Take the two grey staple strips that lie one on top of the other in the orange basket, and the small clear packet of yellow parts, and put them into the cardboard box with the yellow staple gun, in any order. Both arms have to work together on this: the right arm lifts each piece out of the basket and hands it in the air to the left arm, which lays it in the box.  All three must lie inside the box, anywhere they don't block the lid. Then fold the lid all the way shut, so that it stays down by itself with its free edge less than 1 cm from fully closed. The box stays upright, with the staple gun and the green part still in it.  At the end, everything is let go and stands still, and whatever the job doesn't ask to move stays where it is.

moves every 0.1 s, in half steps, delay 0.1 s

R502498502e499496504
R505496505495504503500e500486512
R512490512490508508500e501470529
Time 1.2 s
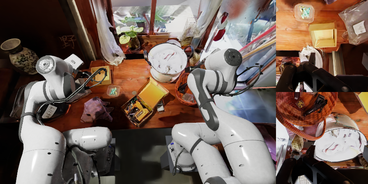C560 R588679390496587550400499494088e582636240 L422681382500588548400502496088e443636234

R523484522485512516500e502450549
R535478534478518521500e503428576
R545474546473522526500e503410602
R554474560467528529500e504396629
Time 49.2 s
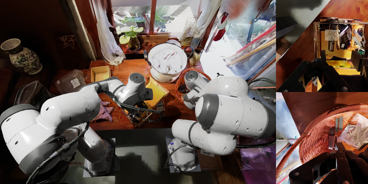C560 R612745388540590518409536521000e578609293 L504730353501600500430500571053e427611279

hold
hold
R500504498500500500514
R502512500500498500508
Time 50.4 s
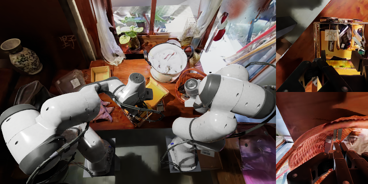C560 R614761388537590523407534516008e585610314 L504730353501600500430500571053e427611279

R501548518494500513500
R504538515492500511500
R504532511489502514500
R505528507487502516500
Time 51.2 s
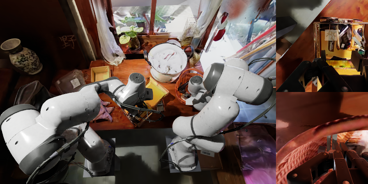C560 R615770391523597511404521517008e593614326 L504730353501600500430500571053e427611279

R499516496480500523500
R495512491482498519500
R494510487485498514500
R494506487488496508500
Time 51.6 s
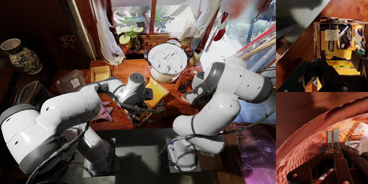C560 R616772392514599504402513518008e594615328 L504730353501600500430500571053e427611279

R496506489491496505500
R496504489493496503500
R496504489493498503500
R495502491493498503500
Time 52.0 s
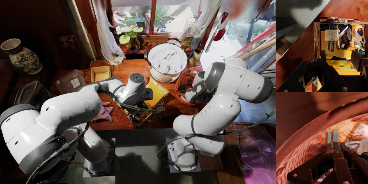C560 R615772391512599503402511517008e594615328 L504730353501600500430500571053e427611279

R497502491496498501500
R499500496
hold
hold
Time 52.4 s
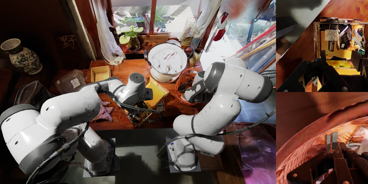C560 R615772390511599501402511516008e594615328 L504730353501600500430500571053e427611279

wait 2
R501498496
R501498492
R502500488
R505500485
R505500485
R504502489
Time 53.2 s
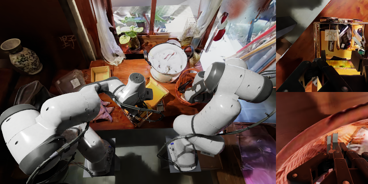C560 R615773389511599501402511516008e594615328 L504730353501600500430500571053e427611279

R504502490
R503502492
R503504492
R503506492
R503506492
R503508494
R503510494
R503510494
R503510494
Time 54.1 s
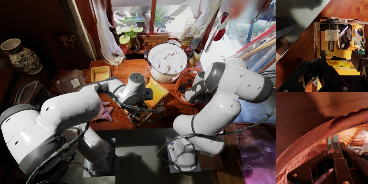C560 R615773389511599500402511516008e594615328 L504730353501600500430500571053e427611279

R501510494
R501510494
R500500500500500500500
R500500500
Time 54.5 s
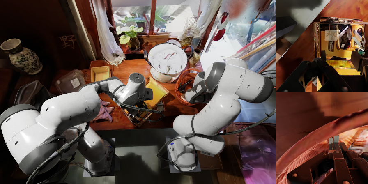C560 R616773389512599501402511515008e595615328 L504730353501600500430500571053e427611279

hold
hold
R500500500500500500507
R500500500500500500507
R500500500500500500506
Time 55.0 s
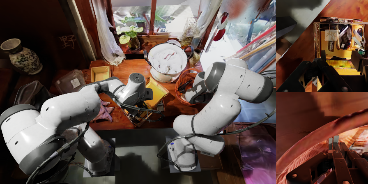C560 R616773389512599501402512515015e595615328 L504730353501600500430500571053e427611279

hold
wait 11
R500498500
hold
hold
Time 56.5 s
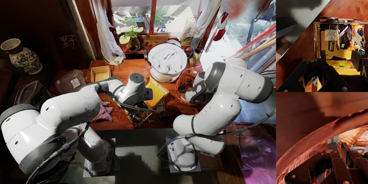C560 R616773389512599501402511515015e595615328 L504730353501600500430500571053e427611279

hold
R502498500
R504498499
R506498499
R504498499
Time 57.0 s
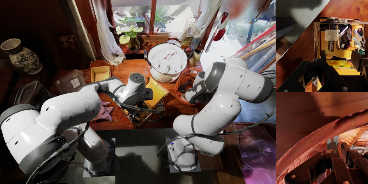C560 R616773389512599501402511515015e595615328 L504730353501600500430500571053e427611279

R504498499
R504498501
R504498501
R504498501
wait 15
R500502498
hold
R498504498
R498504498
R498506498
R498506498
R498506498
R498506498
R498506500
R498506500
R498506500
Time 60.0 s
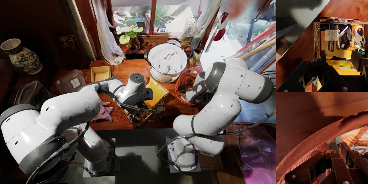C560 R617773389512599501402512515015e595615328 L504730353501600500430500571053e427611279

R496504499
R496504501
R496504501
R496504501
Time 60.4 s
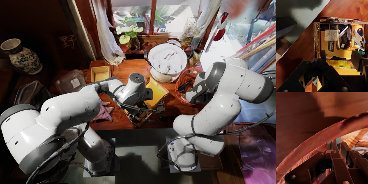C560 R617773389512599501402512515015e595615328 L504730353501600500430500571053e427611279

R498504502
hold
hold
hold
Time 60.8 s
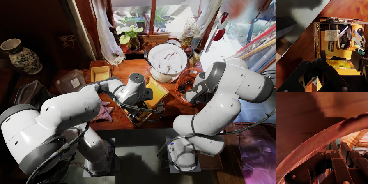C560 R617773388512599501402512515015e595615329 L504730353501600500430500571053e427611279

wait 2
R498500502
R495500503
R493500503
R493500503
R493500503
R495502503
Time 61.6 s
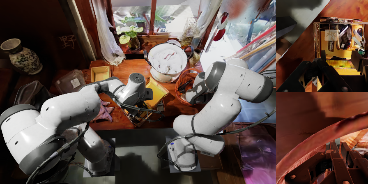C560 R616774389512599501402511515015e595615329 L504730353501600500430500571053e427611279

R495504503
R497504504
R497506504
R497506504
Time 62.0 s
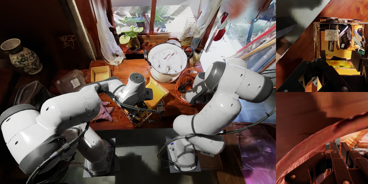C560 R616774388512599501402512515015e595615329 L504730353501600500430500571053e427611279

R497508504
R500500500
hold
hold
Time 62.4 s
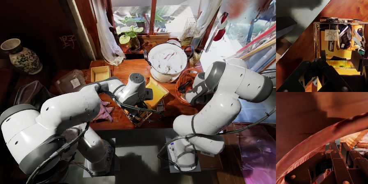C560 R616774388512599501402512515015e595615329 L504730353501600500430500571053e427611279

hold
R500500500500500500484
R500500500500500500484
R500500500500500500487
R500500500500500500491
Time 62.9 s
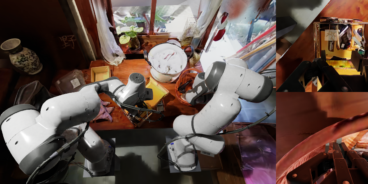C560 R616774388512599501402512515009e595615329 L504730353501600500430500571053e427611279

R500500500500500500491
R500500500500500500491
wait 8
R500498500 L500500500500500500516
R500494500 L500500500500500500516
R500488500 L500500500500500500514
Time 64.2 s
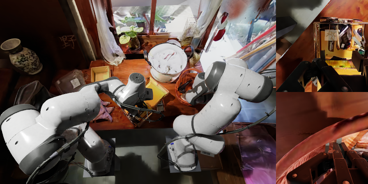C560 R616774388512599501402512515009e595615329 L504730353501600500430500571065e427611279

R500482500503500496491 L500500500500500500505
R500474500506498491491
R500468500511498486491
R500462500518496479491
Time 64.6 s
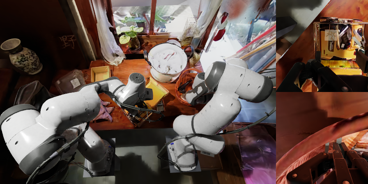C560 R616774389514599502402514514009e595615329 L504730353501600500430500571069e427611279

R498458500523496476491
R496454497525496472491
R498450500528496470491
R498434502525496472491
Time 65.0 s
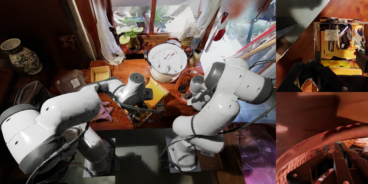C560 R615771388525596513404524513009e593614326 L504730353501600500430500571069e427611279

R501420504523498474491
R504400501518500477491
R503384492514500480491
R505396485509502483491
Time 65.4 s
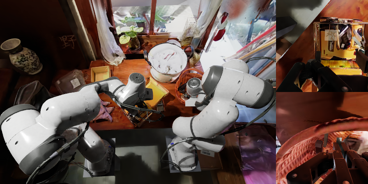C560 R613762391532592522405529514009e588611318 L504730353501600500430500571069e427611279

R496392475504500487491
R489392468502498488491
R484394465500498490491
R477394457499498492491
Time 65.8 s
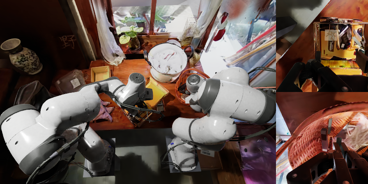C560 R612749391535591523407532515009e580609300 L504730353501600500430500571069e427611279

R468394452
R462398451
R452402451498500502491 L500498502498500498500
R445408452497502508491e536560330 L500496502499498496500
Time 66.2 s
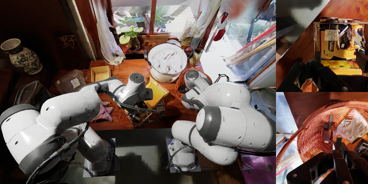C560 R608737389537590523408534516009e578611282 L504730353501600500430500571069e427611278

R448426459496502510491e542554365 L499496504497498493500
R437436465491508517491 L497492508495496485500
R428444469486514524491 L496488511490494478500
R417448477478520531491 L498482514485492467500
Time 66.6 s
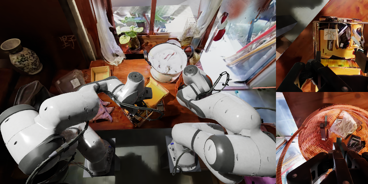C560 R598726384533592519407529522009e583616266 L503729354503600499428503569069e425611278

R411450487475522536491 L497478516483490458500
R410454492473524538491 L499474516484490453500
R407458496471526540491 L499474518484488451500
R407460498471528540491 L501472516484488451500
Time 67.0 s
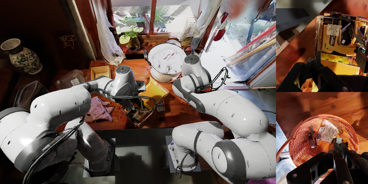C560 R586719383518598507406515532009e588616266 L501725358522597491425523562069e420612278

R405462500469528539491 L501472518484488451500
R403462499469530539491 L502472521486488451500
R400460501469530539491 L502472521486488451500
R398458501469530539491 L502470521486488451500
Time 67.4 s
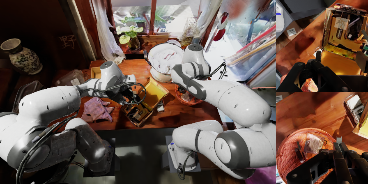C560 R574715383502600495410504543009e589614272 L500722361541590487427541555069e414614278

R398456501471530540491 L502468521484486451500
R399454499471530540491 L501468520484486451500
R399452499471530540491 L500466522484488451500
R399454499470530542491 L500464524484488451500e481504517
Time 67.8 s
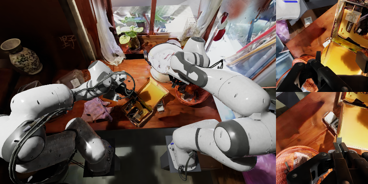C560 R561710384482597485418493557009e590612279 L499718364561578484435560546069e409616280

R399454499470530542491 L499462528484486451500e486502522
R403458497472530542491 L498460534486486451500
R405462496472528542491 L495462540486484453500
R410464494472528542491 L494464544486484453500
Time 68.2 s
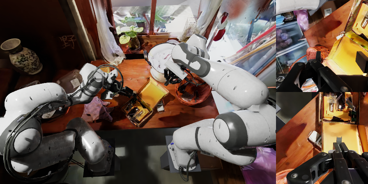C560 R547705384458588478432486572008e590611285 L498713367580557483450580534069e405617282

R412466495472528542491 L494466546486484455500
R412466495472528542491 L493468550487484457500
R412466495472528542491 L491470551487484457500
R412468493472530542491 L489472553487484457500
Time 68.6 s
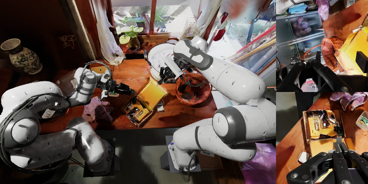C560 R535702385440576476447484583008e590610289 L497707370592535485468592523069e401618286

R412468491474530544491 L486474554487482459500
R415470489474530544491 L486476556487482459500
R414470491476530545491 L486476556488480461500e523486565
R416470493476532543491 L484476558488480461500e525488567
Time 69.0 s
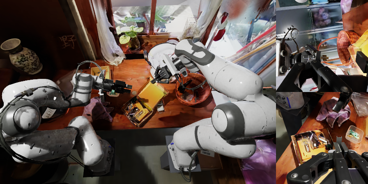C560 R525700385425562477461486591008e590610291 L495702373598515488487598513069e400619292

R418472496477532541491 L484478558488480461500
R418472496477532541491 L484482558490480464500
R419470496477534541491 L486482558490478466500
R427472497479532539491 L495484554493480472500
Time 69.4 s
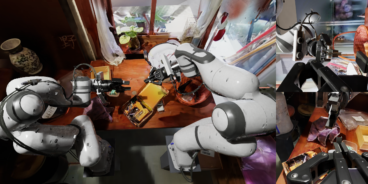C560 R513697385410542485480492598008e590609292 L494697378599490496510599502069e399619300

R434472497482528535491 L502484549494482477500
R450476497487522528491 L515486543498486486500
R462478499492518523491 L526486539502488490500
R476480500497512516491 L532488536505488495500
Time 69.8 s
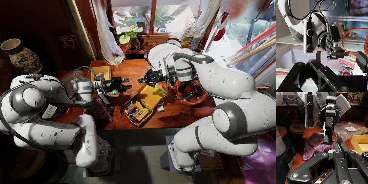C560 R505696385405529493492500600008e590609293 L496695380598479500521598498069e398621306

R484480499500508512491 L531490534506490499500
R488482498503504509491 L527496533506490501500
R490482498503504509491 L517500531506490503500
R490482498503502509491 L515504533505488505500
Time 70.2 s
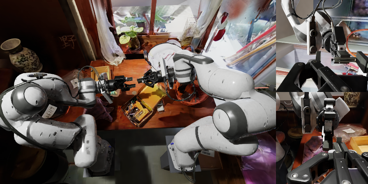C560 R504696385404527494494502600008e591609293 L500693381597477500523597497069e399621308

R490482498505502509491 L515504533505488505500
R490484496505502507491 L517504531505488505500
R495488495503500505491 L519506530505488505500
R497490493 L517506529507488505500
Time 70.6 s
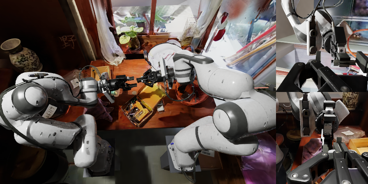C560 R503694385403525495495501600008e591610293 L503692381597476500524597497069e399621308

R501492496 L517508529507490505500
R501492496 L511508528505490505500
R501496496 L507510530505488505500
L503510531505488505500
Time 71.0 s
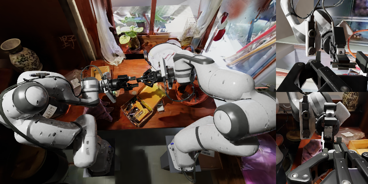C560 R503693385403524495495500600008e591610292 L505691381597476500524597497069e400620309

L501510531505488505500
L499510530505488505500
L499510530505488505500
L500506524505492505500
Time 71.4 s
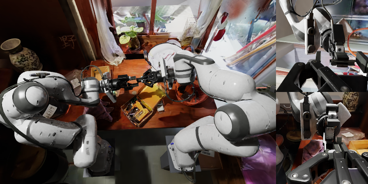C560 R503693384403524495495500600008e591610292 L505692383597477503523597499069e400620309

L501504516504496503500
L500500510
L501500504
hold
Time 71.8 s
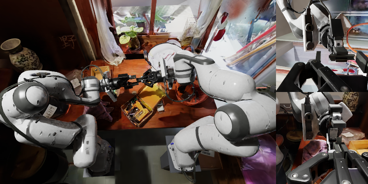C560 R503693384403524495495500600008e591610292 L505693385598479504521598501069e400620310

hold
hold
L500504500
L502508498
L504510499
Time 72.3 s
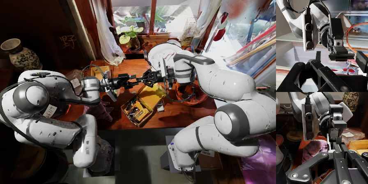C560 R503693384403524495495500600008e591610292 L505693385598479504521598501069e400621310

L508510499
L506506499
L504504501
L500500502500498500460
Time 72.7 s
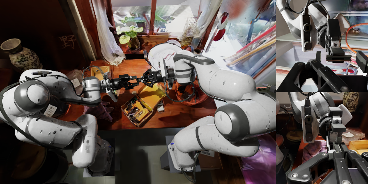C560 R503693384403524495495500600008e591610292 L507694384598478504522598501069e400621312

L498500502500498500460
L498500502500500500460
L498500500500500500460
L498500500500500500460
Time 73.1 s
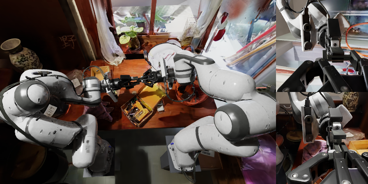C560 R503693384403524495495500600008e591610292 L506694385598478504522598501046e400621312

L498500500500500500460
L498500500500500500460
L498500500500500500460
hold
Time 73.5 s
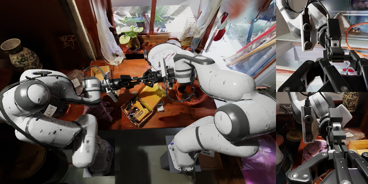C560 R503693384403524495495500600008e591610292 L506694385598478504522598501046e400621312

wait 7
R500500500500500500514
R500500500500500500512
R500500500502500500512
hold
